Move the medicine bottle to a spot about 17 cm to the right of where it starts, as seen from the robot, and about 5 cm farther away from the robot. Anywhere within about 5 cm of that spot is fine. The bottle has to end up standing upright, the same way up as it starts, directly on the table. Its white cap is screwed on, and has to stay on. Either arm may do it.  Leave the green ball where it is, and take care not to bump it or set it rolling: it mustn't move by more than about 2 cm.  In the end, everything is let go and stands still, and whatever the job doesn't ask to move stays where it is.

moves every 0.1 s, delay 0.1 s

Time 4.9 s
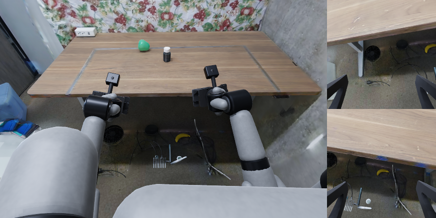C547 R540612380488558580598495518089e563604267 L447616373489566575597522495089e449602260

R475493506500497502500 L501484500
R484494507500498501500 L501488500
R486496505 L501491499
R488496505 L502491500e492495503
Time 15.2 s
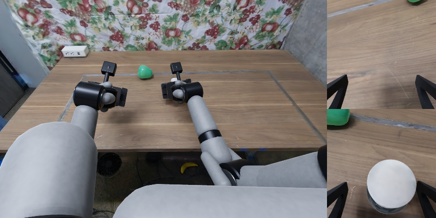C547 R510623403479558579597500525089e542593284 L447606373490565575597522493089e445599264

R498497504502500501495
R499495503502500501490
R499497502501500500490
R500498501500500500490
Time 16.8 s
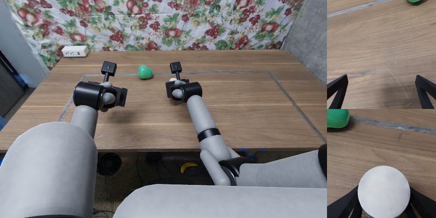C547 R510623404479557580597500525046e542592285 L447606373490565575597522493089e445599264

R500488500500500500505
R500480499
R500471501
R499478502
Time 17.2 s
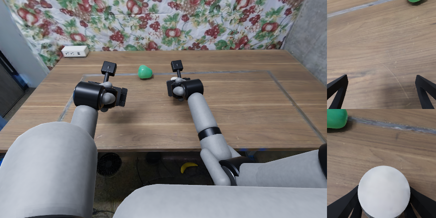C547 R511619404480558579597500524046e541592286 L447606373490565575597522493089e445599264

R497490501
R498499499e495501498
R499501498
hold
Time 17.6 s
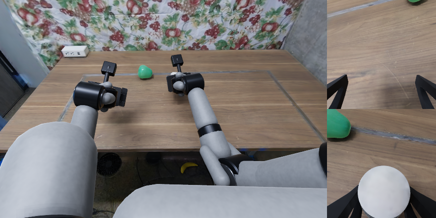C547 R511615405480557580597499525046e541591286 L447606373490565575597522493089e445599264

hold
hold
hold
hold
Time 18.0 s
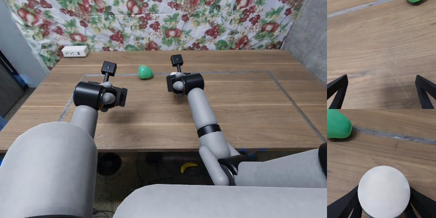C547 R510615405479557580597500525046e541592286 L447606373490565575597522493089e445599264

R513501503
R525500507
R534500510
R538500511
R529499509
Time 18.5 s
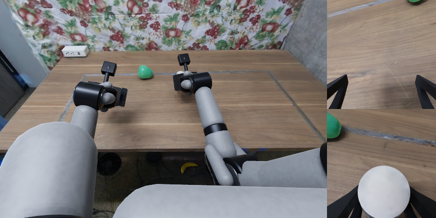C547 R519615407479557579597500525046e544592287 L447606373490565575597522493089e445599264

R529498509
R531499510
R534500511
R533502511
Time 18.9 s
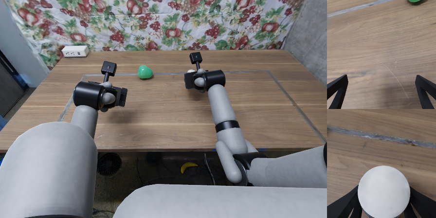C547 R532615410479557579597500525046e550591288 L447606373490565575597522493089e445599264

R531503511
R532506510
R526510507
R519509506
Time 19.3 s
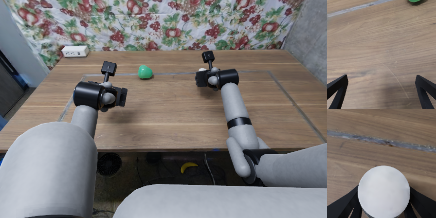C547 R545616413480557580597500525046e556590290 L447606373490565575597522493089e445599264

R514509505
R513508504
R509504504
R505505503
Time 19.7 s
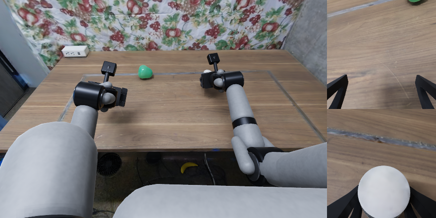C547 R550619415480557580597500525046e558589291 L447606373490565575597522493089e445599264

R503507502
R503509501
R503509501
R503509501
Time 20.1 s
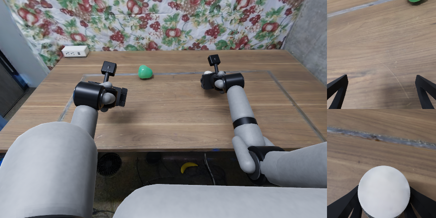C547 R551621415479557580597500525046e559589291 L447606373490565575597522493089e445599264

R503506501
R502503501
R501503500
R501503500
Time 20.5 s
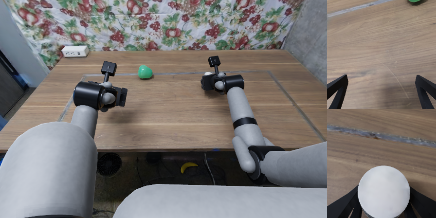C547 R552623416479556580597500525046e559588291 L447606373490565575597522493089e445599264

R501503500
R501503500
R501502499
R501502499
hold
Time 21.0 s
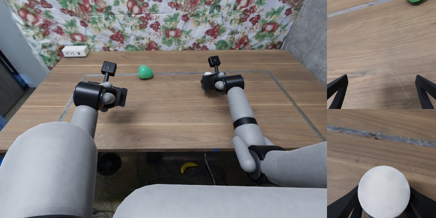C547 R552623416479556580597500526046e559588292 L447606373490565575597522493089e445599264

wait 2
R501501500500501500540
R501500500500500500540
R500500500500500500533
R499500500500500500513
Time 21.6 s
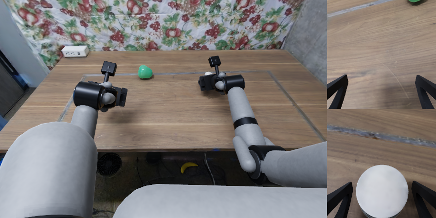C547 R552623416479556580597500525081e559588292 L447606373490565575597522493089e445599264

hold
hold
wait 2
R502492491
R505485481
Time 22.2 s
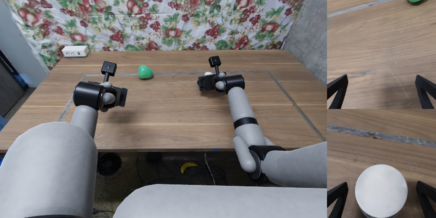C547 R553623415479557580597500525089e560589291 L447606373490565575597522493089e445599264

R509475473
R509472469
R509469471
R507469474
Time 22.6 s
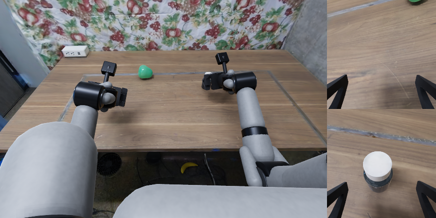C547 R556612405480557580597500524089e563594284 L447606373490565575597522493089e445599264

R503482485
R499494494
R498503498
R498502499
